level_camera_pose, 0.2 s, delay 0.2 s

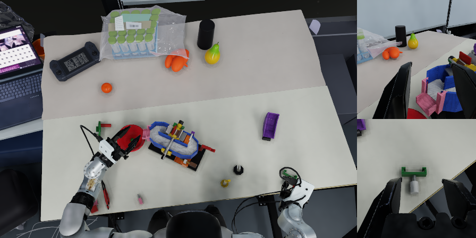R 384 926 117, 42 64 65, 87 -7 -49, 45. L -155 841 273, 68 -5 73, 74 0 -68, 39. Camera 1021, -1 93 36, 100 1 0
R596732279542564565587493451045 L461710318568495573574500432039

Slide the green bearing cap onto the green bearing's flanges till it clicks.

R595742278533575557587499451045 L461710318568495574574500432040
